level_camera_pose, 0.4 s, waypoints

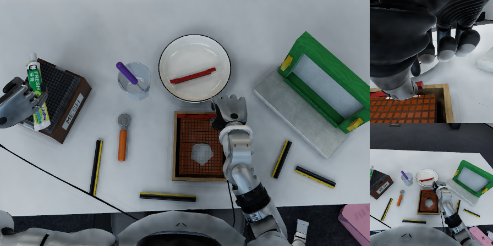R 69 905 258, -37 92 12, -5 11 -99, 18, tips 7 -77 135, 5 -108 134, 13 -74 87, 27 -78 83, 40 -81 75. L -334 778 278, -15 59 80, 98 -3 21, 54, tips -9 62 136, -10 131 133, 5 79 82, 19 82 79, 34 82 75. Camera 947, 0 97 25, 100 0 0
R517726315463592512495511401018t500500500i500500500m500500500r500500500l500500500 L417695320485559580598497521054t500500500i500500500m500500500r500500500l500500500

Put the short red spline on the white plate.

R517729314463592510497510401015 L417695320485559580598497521058
